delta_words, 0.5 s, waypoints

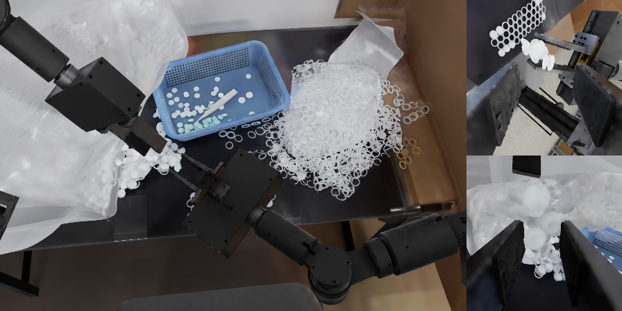R -88 709 317, -76 21 62, 60 -16 79, 25. L -137 653 334, 64 70 -31, 66 -71 -25, 38. Camera 868, 0 90 43, 100 0 0

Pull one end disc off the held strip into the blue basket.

R left 5 away 2 tipaway 2 ccw 1 tipright 1 close 25 L right 0 close 2
